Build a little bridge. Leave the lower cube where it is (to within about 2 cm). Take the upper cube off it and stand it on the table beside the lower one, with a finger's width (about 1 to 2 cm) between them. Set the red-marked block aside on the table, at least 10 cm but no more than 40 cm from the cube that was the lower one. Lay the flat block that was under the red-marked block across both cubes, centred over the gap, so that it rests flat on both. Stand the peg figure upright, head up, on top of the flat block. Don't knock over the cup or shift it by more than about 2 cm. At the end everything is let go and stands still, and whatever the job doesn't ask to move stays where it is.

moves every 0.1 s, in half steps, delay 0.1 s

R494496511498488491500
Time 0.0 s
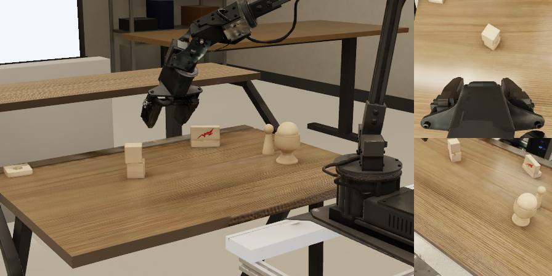C515 R481564508463586536422493438050

R489488526494478484500
R482490537494476484500
R482496549497478484500
R483504547495476483500
R483506544495474483500
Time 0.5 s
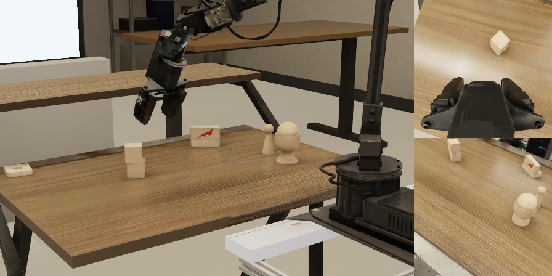C515 R476563513467592523442500419050

R483508544495476483500
R482508543494476484500
R485512543495474483500
R485514543495474483500
R485516543495474483500
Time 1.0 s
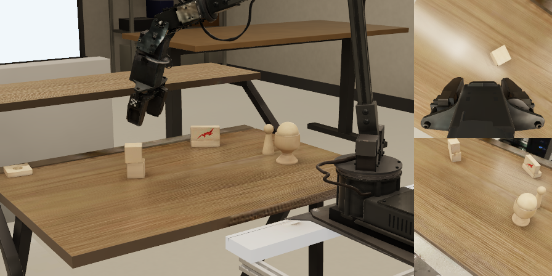C515 R471566522478597512468504405050

R485516540494474484500
R487518539492474483500
R487520539495474483500
R488522535497476484500
R491520529495480486500
